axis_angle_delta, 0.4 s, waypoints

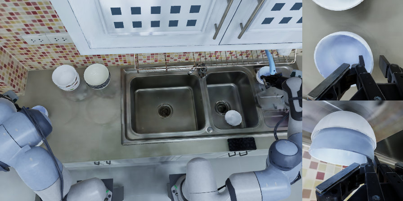R 597 -776 70, 65 34 -68, -54 84 -10, 7. L 452 634 56, 4 -17 -98, 2 99 -17, 32. Camera 58 -53 1210, 35 -2 -93, -6 -100 0

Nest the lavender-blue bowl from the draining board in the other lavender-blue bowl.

right position: -2.1 0.6 4.5; rotation: 0.45 -0.75 0.48 3.9; gripper: 0.0
left position: -0.3 -1.4 4.8; rotation: -0.50 0.28 0.82 0.3; gripper: 3.2
